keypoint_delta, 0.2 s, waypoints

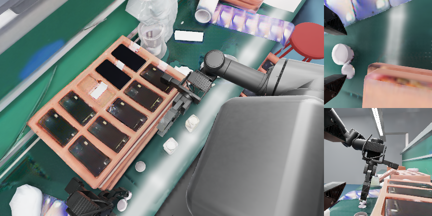R -8 657 153, -60 0 -80, 0 100 0, 75. L -162 814 -90, 20 98 -8, 51 -4 86, 75. Camera 844, 0 94 35, 100 0 0

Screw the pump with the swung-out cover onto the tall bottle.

R500500500500504500500495500 L500500500480501466521498535
